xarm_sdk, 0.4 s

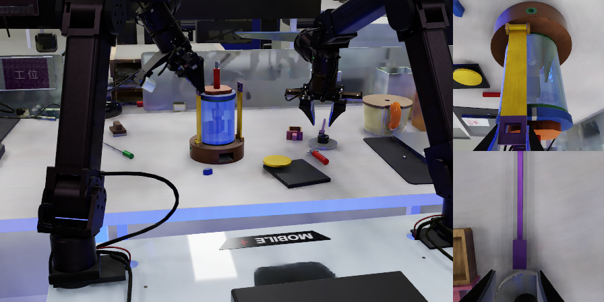R 465 -241 45, 34 -14 -93, -41 -91 -1, 33. L 390 61 162, 9 -50 -86, 99 16 1, 20. Camera -726 238 437, 92 -19 -35, -20 -98 1
right.set_servo_cartesian([464.7, -240.8, 45.3, -179.7, -21.4, -24.3])
right.set_gripper_position(321)
left.set_servo_cartesian([390.4, 61.1, 161.8, 179.4, 30.5, 98.9])
left.set_gripper_position(194)

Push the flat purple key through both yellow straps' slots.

right.set_servo_cartesian([470.5, -243.7, 25.9, -179.8, -21.0, -24.2])
right.set_gripper_position(325)
left.set_gripper_position(171)
